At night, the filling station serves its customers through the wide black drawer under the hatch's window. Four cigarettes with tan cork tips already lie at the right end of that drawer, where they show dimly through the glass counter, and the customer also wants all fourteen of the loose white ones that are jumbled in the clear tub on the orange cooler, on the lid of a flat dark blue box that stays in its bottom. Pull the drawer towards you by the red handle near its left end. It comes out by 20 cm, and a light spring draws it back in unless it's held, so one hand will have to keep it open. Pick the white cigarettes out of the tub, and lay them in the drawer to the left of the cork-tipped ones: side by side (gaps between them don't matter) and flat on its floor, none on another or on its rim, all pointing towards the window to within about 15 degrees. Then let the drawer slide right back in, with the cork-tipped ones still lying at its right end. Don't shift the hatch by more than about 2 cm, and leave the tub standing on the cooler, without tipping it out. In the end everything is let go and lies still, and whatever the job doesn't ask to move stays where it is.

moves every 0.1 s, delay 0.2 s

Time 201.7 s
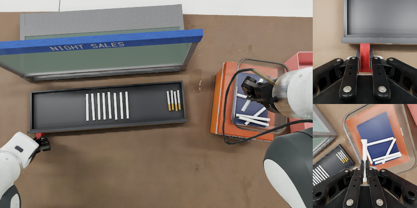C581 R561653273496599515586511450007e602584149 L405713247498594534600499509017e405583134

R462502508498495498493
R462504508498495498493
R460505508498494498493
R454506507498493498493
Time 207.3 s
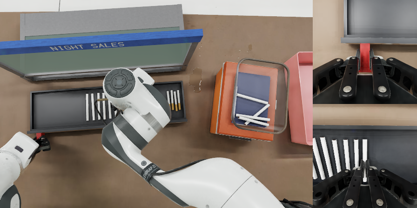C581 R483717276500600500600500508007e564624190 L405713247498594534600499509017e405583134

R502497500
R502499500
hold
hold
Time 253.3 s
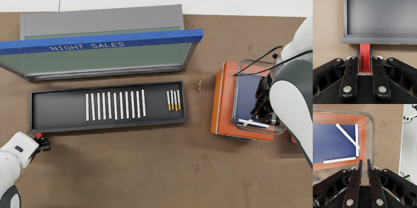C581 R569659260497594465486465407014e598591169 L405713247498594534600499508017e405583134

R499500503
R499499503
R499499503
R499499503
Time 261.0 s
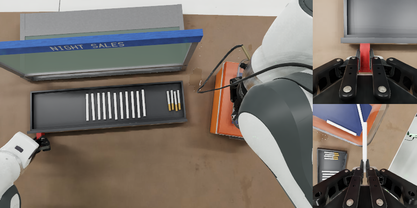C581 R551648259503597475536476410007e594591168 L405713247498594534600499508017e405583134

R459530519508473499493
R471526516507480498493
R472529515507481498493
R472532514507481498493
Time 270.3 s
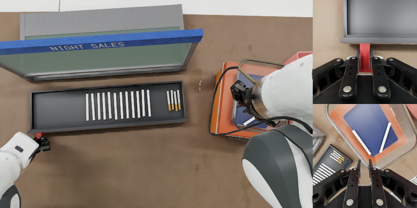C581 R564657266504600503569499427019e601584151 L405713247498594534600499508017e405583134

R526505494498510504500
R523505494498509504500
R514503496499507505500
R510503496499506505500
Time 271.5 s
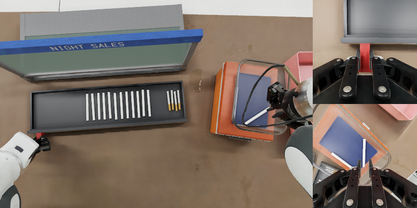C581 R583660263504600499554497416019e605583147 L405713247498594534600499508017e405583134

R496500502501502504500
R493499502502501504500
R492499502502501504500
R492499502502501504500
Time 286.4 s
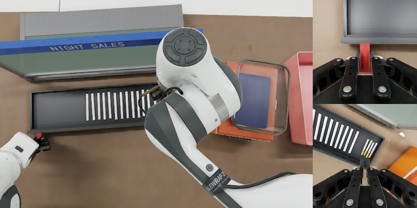C581 R518673281502600501584498555008e584602182 L405713247498594534600499508017e405583134

R541465488498473502500
R545475486498474502500
R547482484498475502500
R538490484499481501500
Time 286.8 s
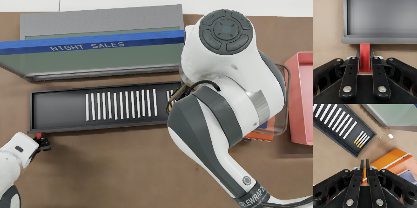C581 R531660280501600500562499578008e590596176 L405713247498594534600499508017e405583134

R539495482499482501495
R541498481499481501495
R540500482499482502495
R544503483500483502500
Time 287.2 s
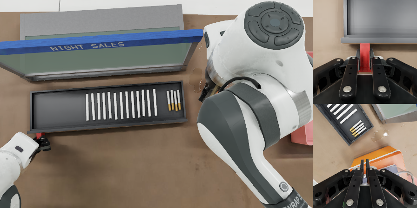C581 R542657279502600500547500588003e594593172 L405713247498594534600499508017e405583134

R543505485501484502500
R539507486501486502500
R534508486501488502497
R523506488501492502497
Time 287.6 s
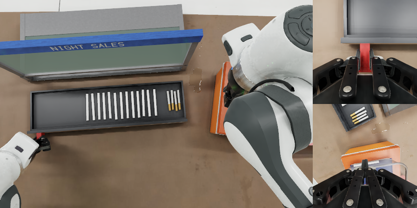C581 R556657276502600498530501596003e598590166 L405713247498594534600499508017e405583134

R519506489501494502497
R516506490501495502500
R515506491501495503500
R515505492502496503500
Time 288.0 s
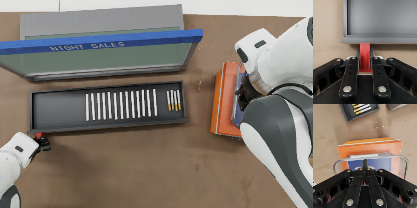C581 R561659275502600498522501597000e600588163 L405713247498594534600499508017e405583134

R514504492502496503500
R513504492502497502500
R512503492501497502500
R512504492501497502500
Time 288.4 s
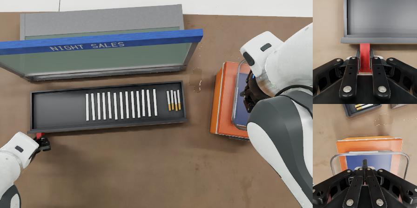C581 R565660274502600498518501598000e600587162 L405713247498594534600500508017e405583134

R509503493501498502500
R507503493502499503500
R504502494502499503500
R503501494502500503500
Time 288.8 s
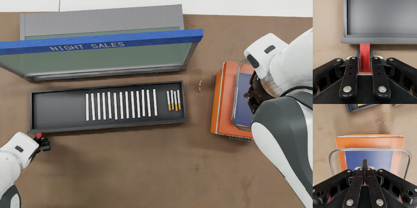C581 R567660274502600498516502599000e601587161 L405713247498594534600500508017e405583134

R503501494
R503501494
R503501494
R503501495
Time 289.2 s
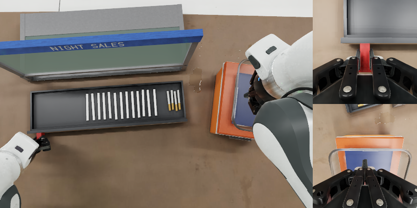C581 R567660274500600499516501599000e601586159 L405713247498594534600500508017e405583134

R501501497
hold
hold
R499500502
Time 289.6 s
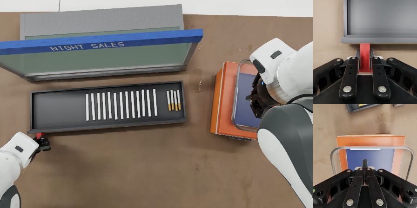C581 R568660272500600500516500599000e601586157 L405713247498594534600500508017e405583134

R499500502
R499500502
R499500502
R499500502
R499500502
R499500502
R499500502
R498513502
R497527502
R496541502
R496552501
R496543501
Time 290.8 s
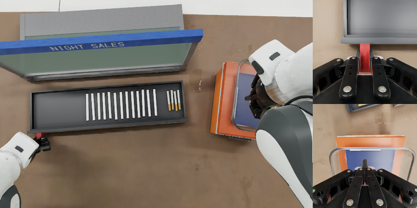C581 R567664273499600500516500599000e601586158 L405713247498594534600500508017e405583134

R496534500
R496524500
R496519499
R497518499
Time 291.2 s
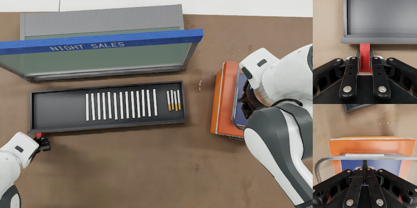C581 R567676273499600499516501599000e601587160 L405713247498594534600500508017e405583134

R497514499
R497510499
R497507500
R497505500
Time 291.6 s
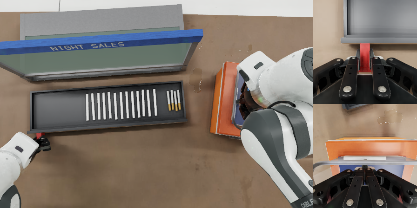C581 R567679273499600499516501599000e601587160 L405713247498594534600500508017e405583134

R497505500
R497505500
R497505500
R498504501
R499503501
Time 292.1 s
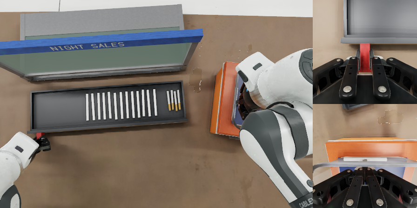C581 R566680273498600499515501599000e601587160 L405713247498594534600500508017e405583134

hold
R504501500
R507501500
R510501499
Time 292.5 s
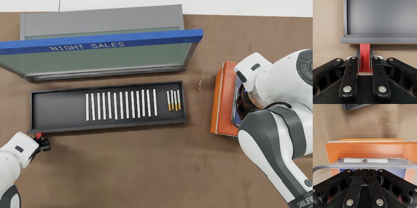C581 R566680273498600499516501599000e601587161 L405713247498594534600500508017e405583134

R513501499
R517501498
R521501498
R524501497
R527501495
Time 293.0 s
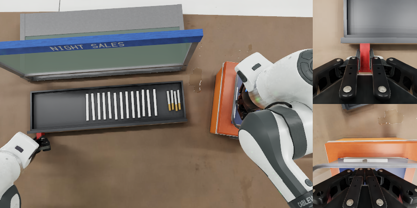C581 R567680273499600499517501599000e601587161 L405713247498594534600500508017e405583134

R530501494
R532501492
R528501491
R523501490
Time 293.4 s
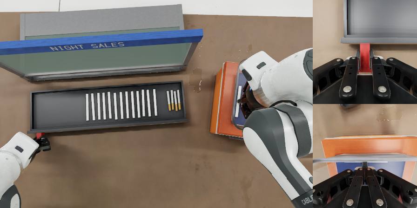C581 R570680274499600500518500598000e602587160 L405713247498594534600500508017e405583134

R518492490
R514481491
R509461493
R506445493
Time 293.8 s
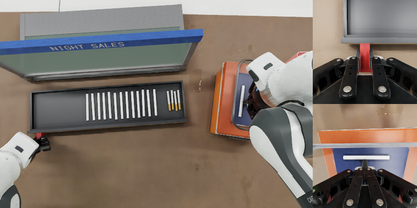C581 R575680273499600499517501598000e602586159 L405713247498594534600500508017e405583134

R504437494
R503435496
R503453497
R502471498
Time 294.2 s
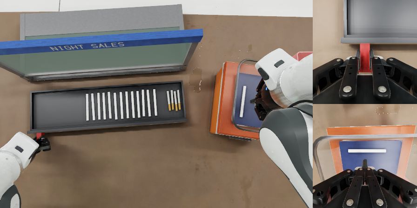C581 R575666272500600501517499598000e602585156 L405713247498594534600500508017e405583134

R502486498
R502492498
R502493498
R502492499
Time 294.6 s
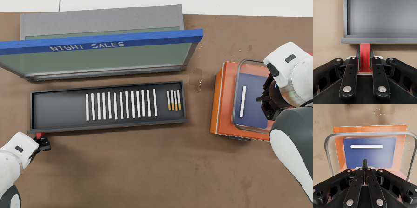C581 R576662272501600501517499599000e602585154 L405713247498594534600500508017e405583134

R500493500
R499496500
R498499500
R497501499
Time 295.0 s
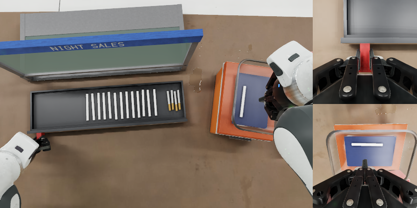C581 R577660271501600500516500599000e602585154 L405713247498594534600500508017e405583134

R498501499
R498501500
hold
hold
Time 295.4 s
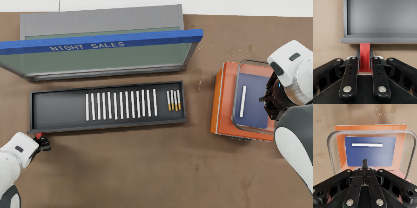C581 R576660271500600500516500599000e602585154 L405713247498594534600500508017e405583134

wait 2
R500501501499507500500
R499501502499515501500
R498501503499523501514
R497500505499527501500
R496500506498529501500
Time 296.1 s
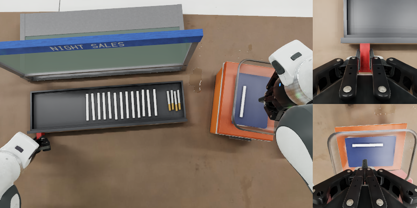C581 R576660271499600499526501597000e603585154 L405713247498594534600500508017e405583134

R496500507498530502492
R496501508498530502492
R496501509498530502492
R496501508498530502500
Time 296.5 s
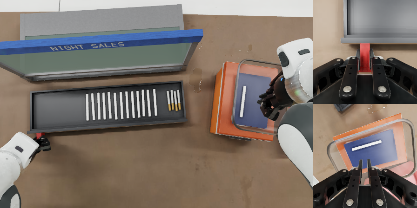C581 R575660271497600499551503586005e603585155 L405713247498594534600500508017e405583134

R496501508498531502500
R496500508498531502500
R496500508498531502514
R495500509498530502505
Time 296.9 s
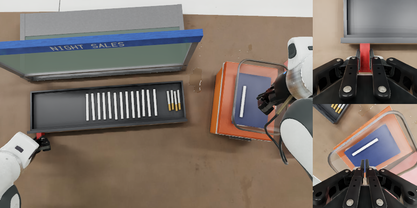C581 R575660273494600498576506564006e603585156 L405713247498594534600500508017e405583134

R495501509498530502505
R495501509498530502495
R495501510498530502500
R496501510499531502500
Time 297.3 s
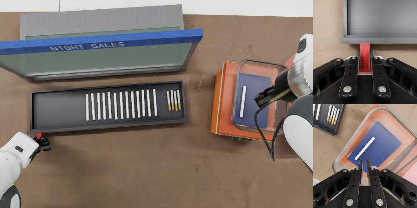C581 R574660273491600498590508543011e603585157 L405713247498594534600500508017e405583134

R495501511499531502500
R495501511499531502500
R495501511499530502500
R495501511500529502505
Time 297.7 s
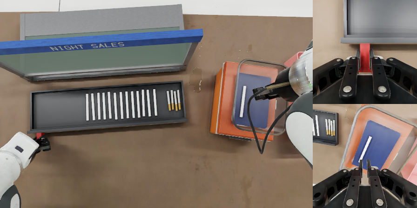C581 R573659274489599499599511511012e603586157 L405713247498594534600500508017e405583134

R495502511500529501505
R495502510500521501505
R495503508500513501500
R496503507501507500500
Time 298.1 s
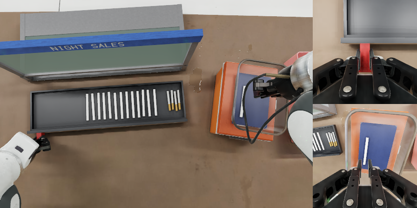C581 R573659275488599500598512487018e603586157 L405713247498594534600500508017e405583134

R496503507501505500500
R496503507501504500500
R496503507501503500500
R496503506
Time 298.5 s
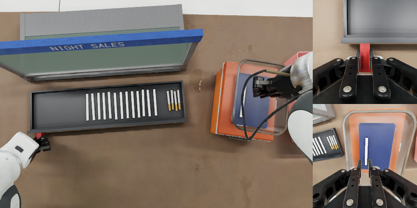C581 R573659276487599501598513484018e603586157 L405713247498594534600500508017e405583134

R497502504
R498500502
hold
R501498501
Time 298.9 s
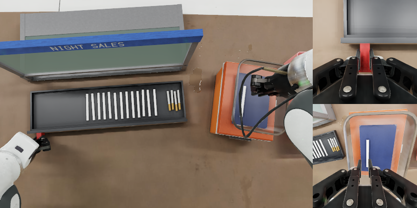C581 R572660277487599502598513482018e603586158 L405713247498594534600500508017e405583134

hold
hold
hold
hold
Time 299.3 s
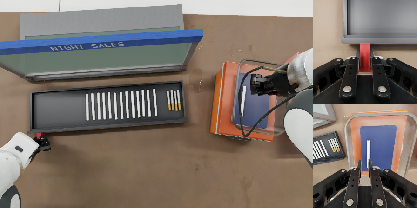C581 R572660277487599502598513482018e603586158 L405713247498594534600500508017e405583134

hold
R501515499
R501529499
R501540499
R501543498
R502539497
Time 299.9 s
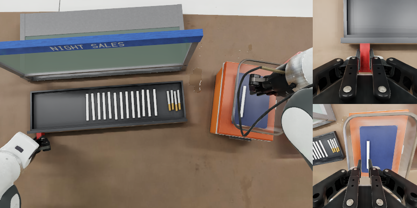C581 R572664278487599501597513482018e603586160 L405713247498594534600500508017e405583134

R502531496
R502518495
R502514495
R502512496
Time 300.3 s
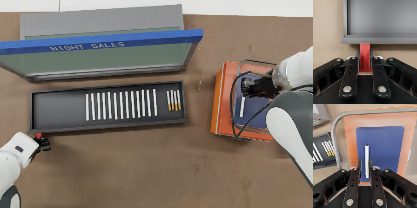C581 R571675278487599500597513481018e603587162 L405713247498594534600500508017e405583134

R502512496
R502512496
R502512497
R501512497
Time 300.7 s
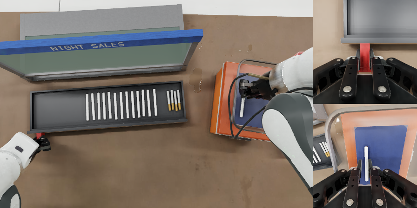C581 R571678278487599501597513481018e603587162 L405713247498594534600500508017e405583134

R501512497
R501511497
R502508497
R502506497
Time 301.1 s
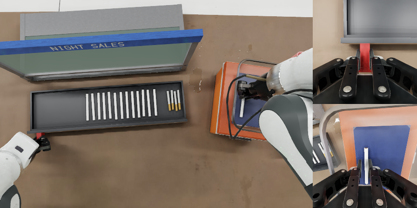C581 R571680278487599501597513481018e603587162 L405713247498594534600500508017e405583134

R502504497
R502503497
R502503497
R502503497
R502503497
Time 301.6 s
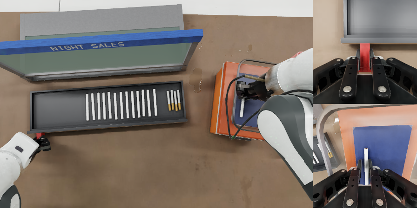C581 R571681278487599501597513481018e603588163 L405713247498594534600500508017e405583134

R502502496
R503501496501499499482
R503501496501500499482
R503501496500500499483
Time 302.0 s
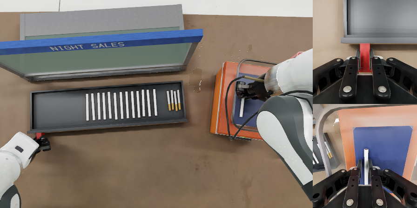C581 R571682278487599502598513482012e603587162 L405713247498594534600500508017e405583134

R503501496500500499493
R502501496500500499493
R502501497499500499493
R502501497
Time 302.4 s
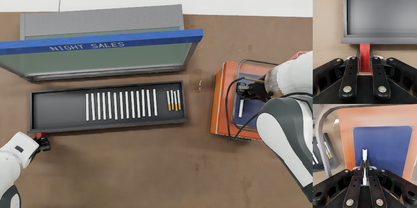C581 R571682278487599503598513482007e603587162 L405713247498594534600500508017e405583134

R502501498
R502501498
R501501498
R501501498
R501501498
R501501498
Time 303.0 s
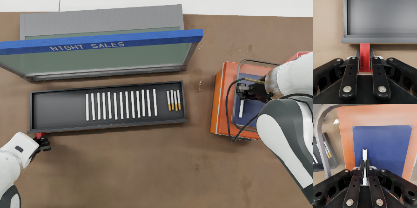C581 R571682277488599503598513483007e603587162 L405713247498594534600500508017e405583134

hold
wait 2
R501489499
R501477499
R501455501
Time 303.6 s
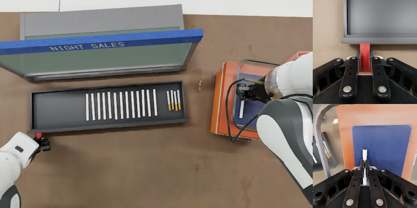C581 R572682276489599501598511483007e603587161 L405713247498594534600500508017e405583134

R500434506
R489421511503499501493
R478417513504498500493
R463439515503497500493
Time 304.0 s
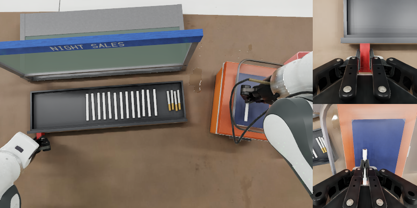C581 R572670274489599499598510484007e603586159 L405713247498594534600500508017e405583134

R451462516503497499493
R444482517502497499493
R455493519
R454499522501498501493
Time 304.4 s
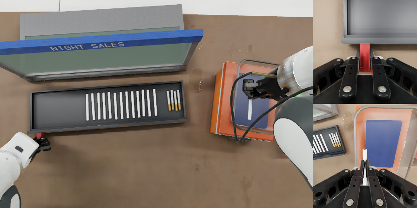C581 R563656273492600500599508488007e601586159 L405713247498594534600500508017e405583134

R454501524
R448501524501498501493
R456498522
R453498522
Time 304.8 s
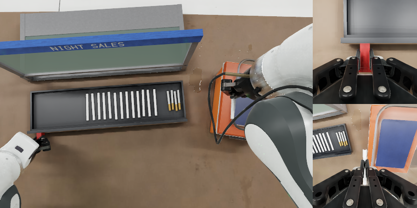C581 R551658275494600499599506492007e598588164 L405713247498594534600500508017e405583134

R451499522501499502493
R446500522
R454499521
R453503521501499501493
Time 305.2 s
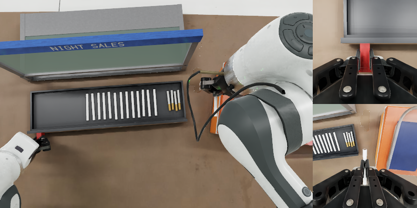C581 R540660277495600499600505494007e595591169 L405713247498594534600500508017e405583134

R452506521501498501493
R447509521501498501493
R455507520
R457514519501499502493
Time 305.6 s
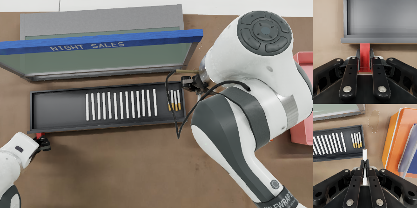C581 R530663278497600499600503497007e592595174 L405713247498594534600500508017e405583134

R460520519501498502493
R459526519501498501493
R464520518
R466525518502499502493
